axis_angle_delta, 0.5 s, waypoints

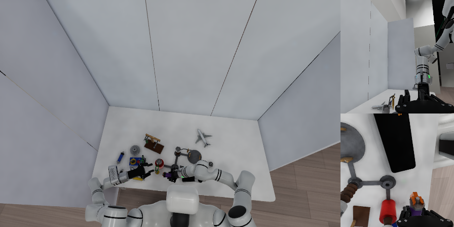R 232 38 98, 4 49 -87, -98 17 5, 28. L 253 144 228, 30 -95 10, -95 -30 -1, 30. Camera 27 21 1349, 46 1 -89, 1 -100 -1

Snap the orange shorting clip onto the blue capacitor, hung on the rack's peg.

right position: 2.2 0.8 6.6; rotation: -0.56 0.58 -0.58 12.1; gripper: 0.0
left position: 0.1 -0.9 0.2; rotation: -0.82 0.54 -0.18 0.2; gripper: 2.9
